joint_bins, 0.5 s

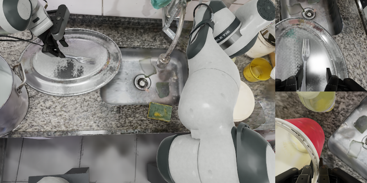R joints -105 -51 97 -122 67 125 99, 606 -317 309, 23 -2 -97, -60 78 -16, 13. L joints 48 27 -47 -113 -1 119 101, 550 275 284, -20 -35 -91, -97 17 15, 50. Camera 181 123 1084, 24 -16 -96, -4 -99 16

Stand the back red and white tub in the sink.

144 147 114 121 110 113 95 1 128 128 128 128 128 128 128 143
